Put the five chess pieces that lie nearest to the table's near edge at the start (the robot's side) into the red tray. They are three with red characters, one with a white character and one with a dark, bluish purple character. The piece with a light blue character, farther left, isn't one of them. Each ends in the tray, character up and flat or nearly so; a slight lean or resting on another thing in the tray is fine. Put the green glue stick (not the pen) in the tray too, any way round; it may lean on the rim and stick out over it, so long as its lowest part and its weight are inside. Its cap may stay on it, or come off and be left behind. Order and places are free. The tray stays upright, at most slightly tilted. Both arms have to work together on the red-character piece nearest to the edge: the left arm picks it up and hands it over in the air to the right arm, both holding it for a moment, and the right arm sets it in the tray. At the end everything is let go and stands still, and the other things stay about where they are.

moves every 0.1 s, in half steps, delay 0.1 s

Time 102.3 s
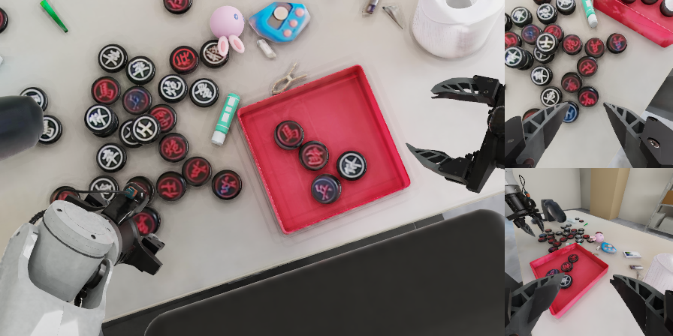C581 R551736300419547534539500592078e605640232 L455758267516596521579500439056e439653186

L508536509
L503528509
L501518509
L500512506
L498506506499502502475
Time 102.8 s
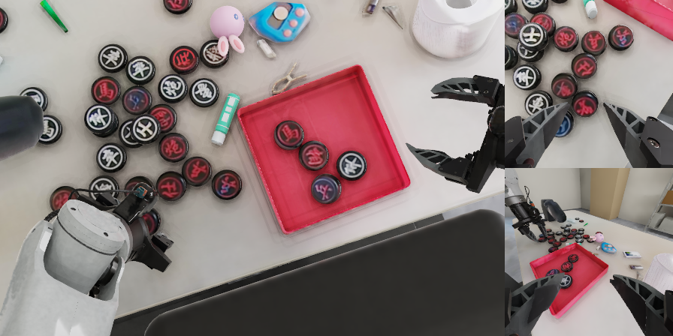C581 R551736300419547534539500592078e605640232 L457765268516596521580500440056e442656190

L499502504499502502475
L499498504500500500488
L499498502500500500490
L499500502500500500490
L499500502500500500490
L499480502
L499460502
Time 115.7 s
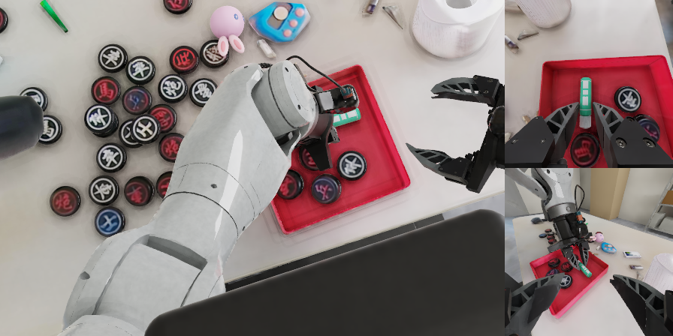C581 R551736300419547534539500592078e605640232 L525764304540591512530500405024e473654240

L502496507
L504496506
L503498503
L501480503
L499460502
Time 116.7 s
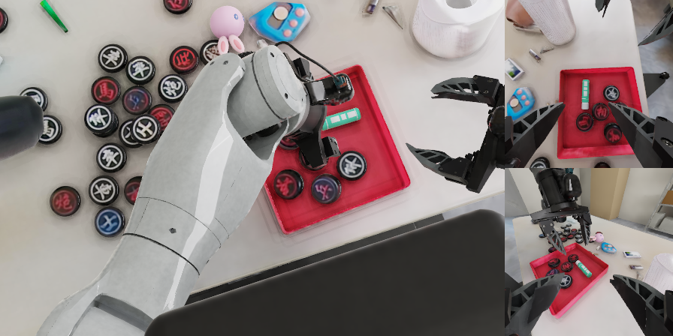C581 R551736300419547534539500592078e605640232 L519743302540591512531499405074e461660227

L496482494
L502500494
hold
hold
L499502496
hold
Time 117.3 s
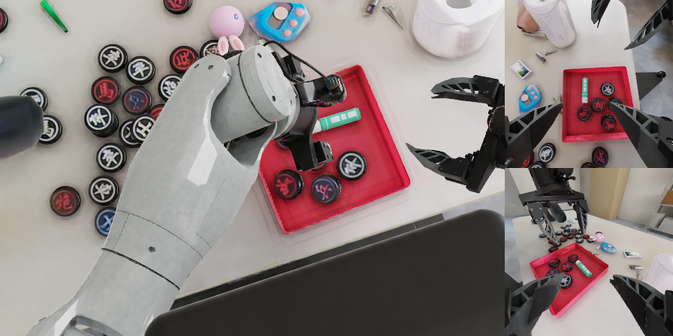C581 R551736300419547534539500592078e605640232 L517738300541591513530500405078e457661223

hold
hold
hold
hold
hold
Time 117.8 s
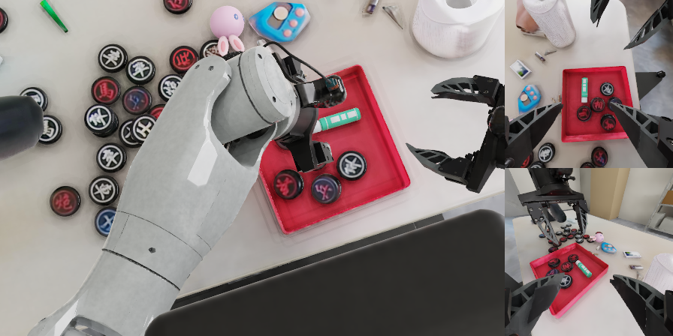C581 R551736300419547534539500592078e605640232 L517738300540591513530500405078e457661223

hold
hold
hold
hold
hold
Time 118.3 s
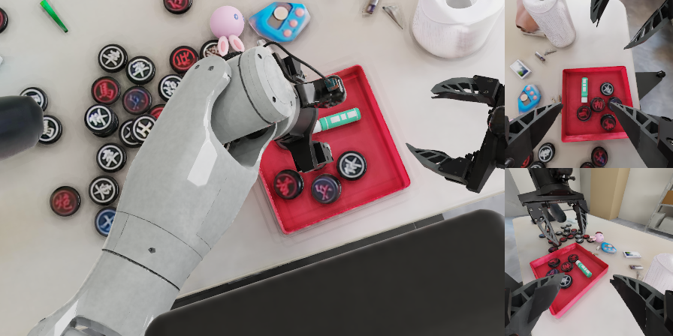C581 R551736300419547534539500592078e605640232 L517738300540591513530500405078e457661223

hold
hold
hold
hold
hold
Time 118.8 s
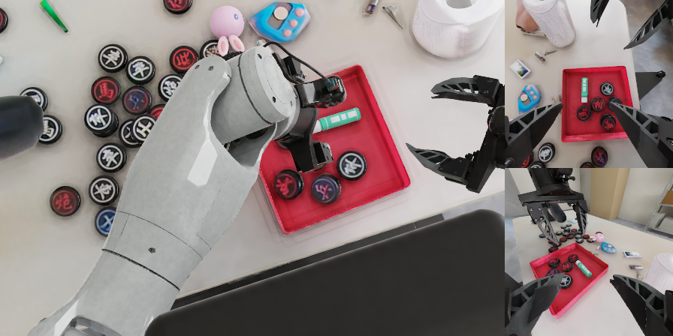C581 R551736300419547534539500592078e605640232 L517738300540591513530500405078e457661223

done
